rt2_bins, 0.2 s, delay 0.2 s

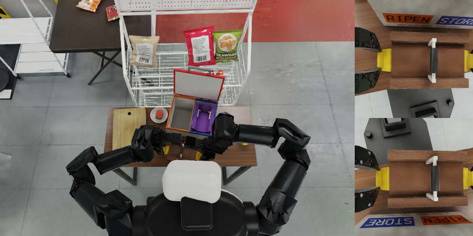R 305 -77 81, 3 17 -99, 98 -22 -1, 32. L 351 119 86, -5 -17 -98, -98 22 1, 32. Camera 9 43 1347, 38 0 -93, -3 -100 -1

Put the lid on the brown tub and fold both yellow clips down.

0 128 128 128 128 128 128 255 128 128 128 128 128 128 254
